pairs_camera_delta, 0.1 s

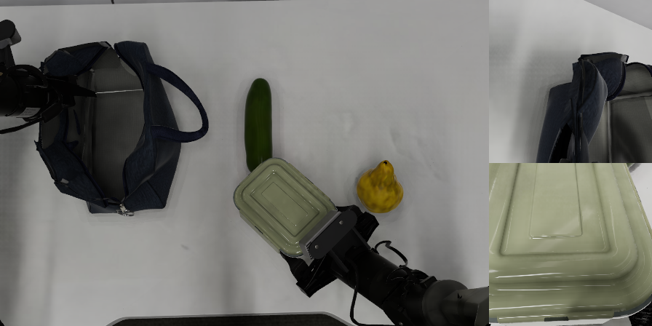R 95 106 909, -51 -30 81, 71 -68 20, 84. L -269 -96 895, 32 -6 95, 92 -22 -32, 11. Camera 940, 0 -37 -93

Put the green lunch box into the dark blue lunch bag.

R: position x=-17 y=-50 z=-37 rotation rx=+3.2 ry=-2.7 rz=+6.8 grip=-41 | L: position x=-2 y=+5 z=+4 rotation rx=+0.9 ry=+5.6 rz=-3.1 grip=-11
